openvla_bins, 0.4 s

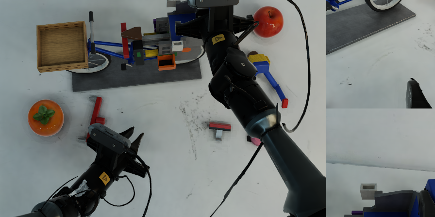R 88 -206 795, -10 -72 69, 99 -9 5, 14. L -62 60 889, 47 -54 70, 86 45 -23, 19. Camera 934, 0 -34 -94

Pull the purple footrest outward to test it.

128 130 134 128 128 128 0 128 128 128 128 128 128 52
